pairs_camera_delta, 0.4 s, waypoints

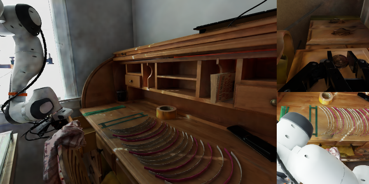R -394 290 793, 25 90 36, -56 -17 81, 33. Camera 316, -4 -98 -20

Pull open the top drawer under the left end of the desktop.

position x=-53 y=+13 z=-36 rotation rx=-5.8 ry=-1.4 rz=+5.8 grip=-33
